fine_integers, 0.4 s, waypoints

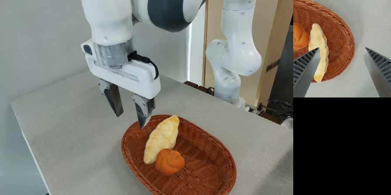R 542 21 139, -6 -11 -99, 23 -97 10, 84. Camera 746 414 489, -47 -69 -55, -77 62 -12
54222,2131,13896,30126,3454,-1116,8380

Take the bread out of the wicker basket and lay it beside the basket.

46094,9372,11657,27258,3296,-3723,8380
